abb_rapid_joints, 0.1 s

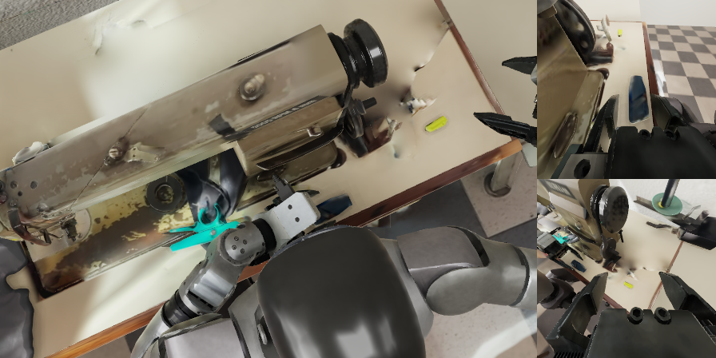R joints 37 -63 -75 -14 40 45 83, 166 -310 187, 63 48 -61, 60 -80 0, 74. L joints -11 29 -48 -47 -5 53 -30, 125 -70 16, 9 -86 -50, -99 -11 1, 44. Camera 30 52 912, 18 -7 -98, -36 -93 0
T_ROB_R: MoveAbsJ [36.6,-63.0,-74.8,-14.4,39.6,45.4,82.9], vmax, fine, tool0;
T_ROB_R: g_MoveTo 74.3;
T_ROB_L: MoveAbsJ [-10.6,28.7,-47.6,-46.6,-5.3,52.7,-30.2], vmax, fine, tool0;
T_ROB_L: g_MoveTo 44.3;

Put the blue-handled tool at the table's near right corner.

T_ROB_R: MoveAbsJ [39.3,-59.9,-69.8,-21.1,44.0,38.6,79.8], vmax, fine, tool0;
T_ROB_R: g_MoveTo 70.4;
T_ROB_L: MoveAbsJ [-10.9,29.9,-44.3,-49.8,-7.4,54.9,-32.3], vmax, fine, tool0;
T_ROB_L: g_MoveTo 44.6;
